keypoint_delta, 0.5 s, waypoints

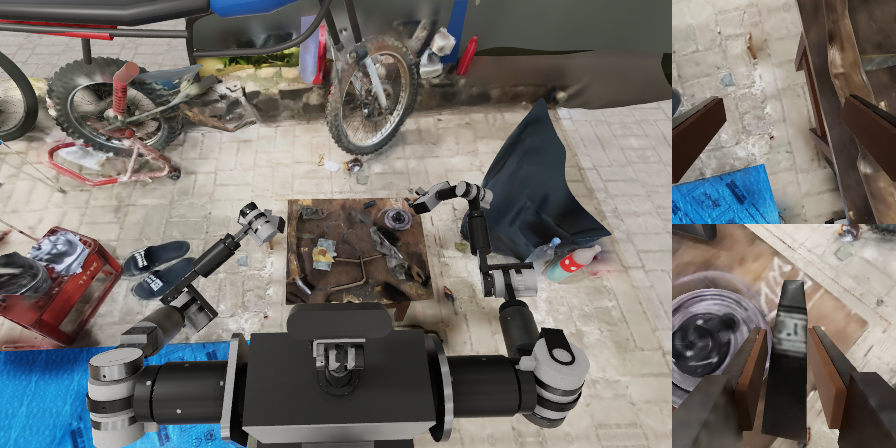R 327 1322 964, -39 83 40, 72 -1 70, 22. L -228 1272 806, 7 93 37, 98 0 -18, 70. Camera 1388, 1 84 55, 100 -1 0

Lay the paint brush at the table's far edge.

R497542531511500517509500503 L501500499496500501505499500
